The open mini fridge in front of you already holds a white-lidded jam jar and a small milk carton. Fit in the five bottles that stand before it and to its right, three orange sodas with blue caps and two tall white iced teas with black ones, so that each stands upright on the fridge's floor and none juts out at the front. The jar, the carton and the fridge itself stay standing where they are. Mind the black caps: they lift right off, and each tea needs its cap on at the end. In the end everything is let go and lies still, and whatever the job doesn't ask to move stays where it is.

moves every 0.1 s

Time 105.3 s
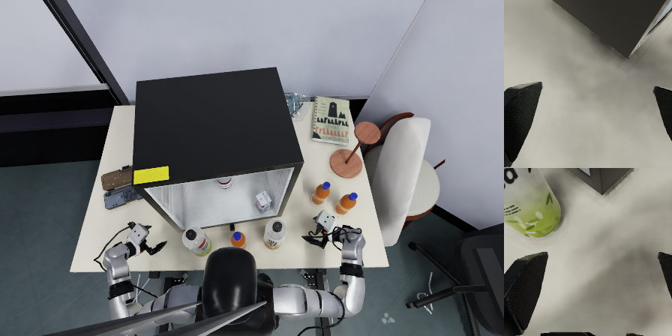C563 R549737310433565535556514581084e567706250 L412742304552564557576495436084e412709237

L505498494502502498500
L509495488505504496500
L519488478510507493500
L527482473514509490500
L534476467517511487500
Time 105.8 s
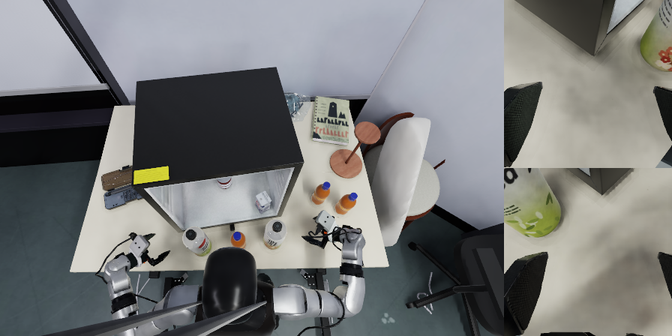C563 R549737310433565535556514581084e567706250 L418740295561552559572494431084e416712229

L539473465519513485500
L538475471517512487500
L535479479515510489500e514495479
L530485490511508491500e506492486
L528489497508506491500
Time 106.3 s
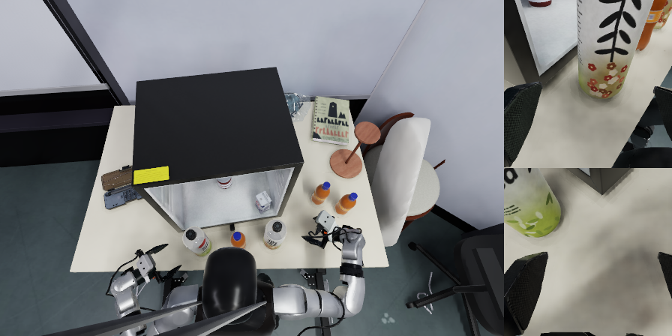C563 R549737310433565535556514581084e567706250 L433732285577529557560498420084e424712218

L519493501505503494500
L510496500502501497500
L504498499
L502499499
L502499499
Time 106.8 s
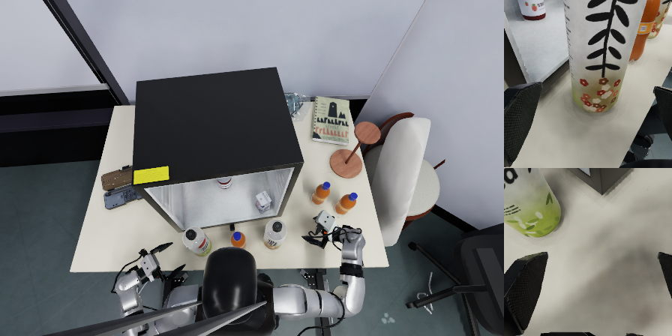C563 R549737310433565535556514581084e567706250 L436731285578525557559499419084e424713218

L502499499
L502499499
hold
hold
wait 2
L506502504501500499500
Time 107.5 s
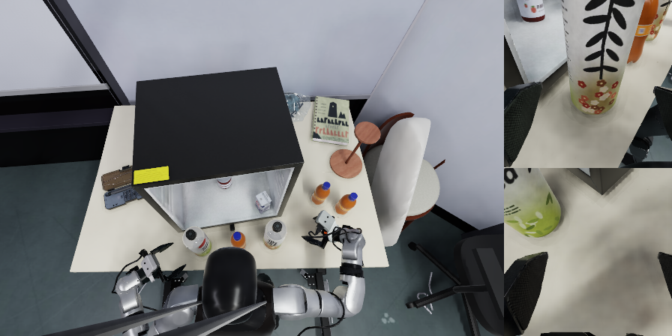C563 R549737310433565535556514581084e567706250 L436730285579524557559499419084e424713218

L512503508502500498500
L519503513502500498500
L522504515
L524503516
L524503516
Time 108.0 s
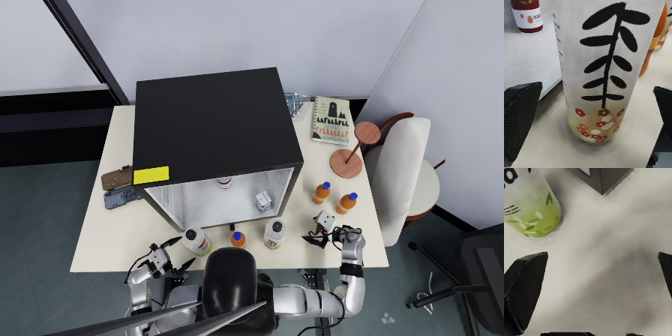C563 R549737310433565535556514581084e567706250 L445731291579520558559499420084e425716220

L525502516
L525502517
L521502513
L516503510
L509503505
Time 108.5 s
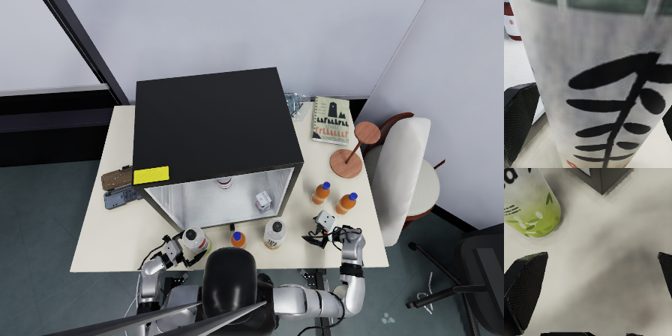C563 R549737310433565535556514581084e567706250 L453731297579520558560498420084e424718224

L505502502
L502502500499501501460
L501501500500501501460
L501501501500501501460
L501501501500500501460
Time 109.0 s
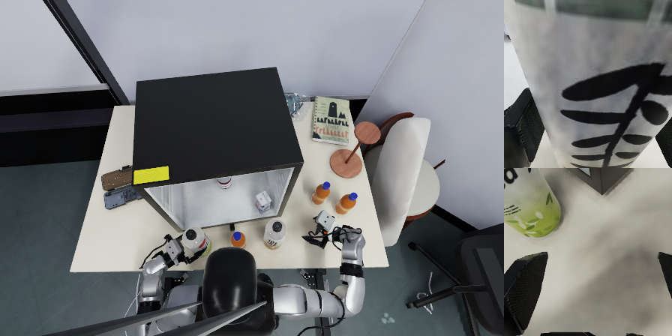C563 R549737310433565535556514581084e567706250 L454731298579520558559498420066e424718224

L500502500499500501460
L500501500500500501460
L500488500
L500476500
L500463501
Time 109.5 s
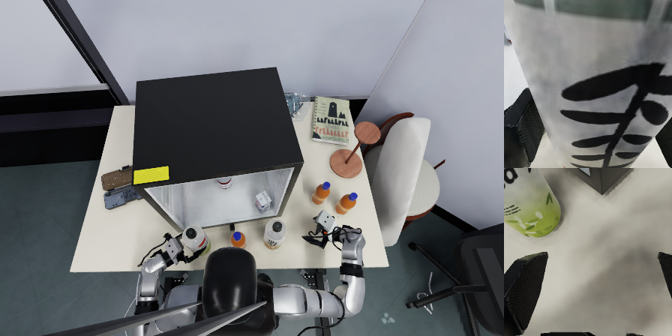C563 R549737310433565535556514581084e567706250 L454727298579522557559499419066e422717225

L501458500
L500471500e488486502
L500486500e493491500
L499495501
L499496501
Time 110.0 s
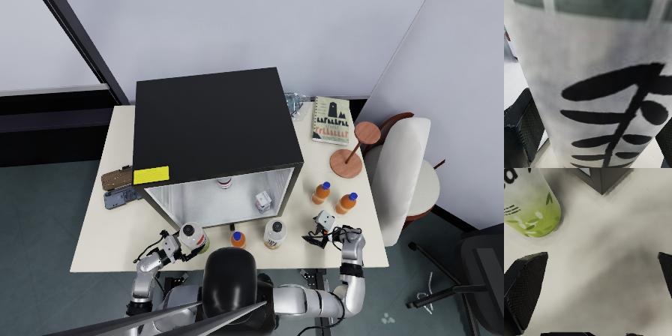C563 R549737310433565535556514581084e567706250 L454719298579522557559499419066e418713225

L499497500
L499497501
L499498501
hold
hold
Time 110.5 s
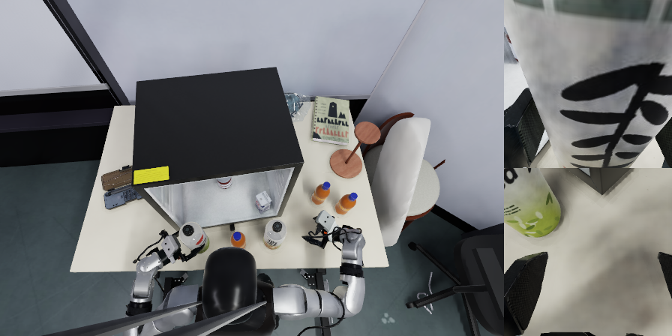C563 R549737310433565535556514581084e567706250 L454718298579521558559499419066e418713226

hold
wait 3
L510496506
L521493512
L535492519498499500490
L541493525497498499490
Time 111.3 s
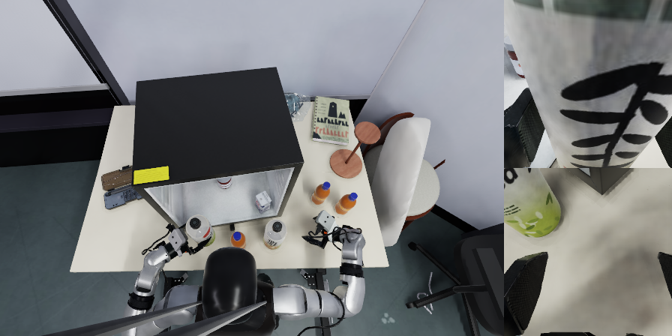C563 R549737310433565535556514581084e567706250 L459715303578520560561501420066e416714231

L541498529496498499490
L538504532495497500490e495501559
L535509538495496501490e503501561
L533511544494495501490
L531512551494494501490
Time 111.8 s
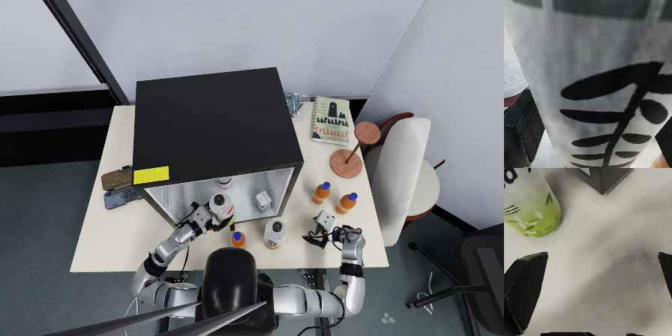C563 R549737310433565535556514581084e567706250 L479710323576518563564500423066e417716262

L530513556495494502490
L528512560496493503490
L526511563498493504490
L522512558499493504490
L518512553500493503490
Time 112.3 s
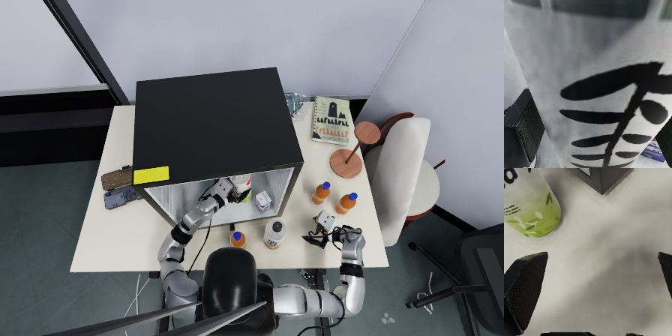C563 R549737310433565535556514581084e567706250 L492715348570522568570496429066e432715283

L512513538501495502490
L508513527502497502490
L504510514503499502490
L504506506504501502490
L502505501503501503490
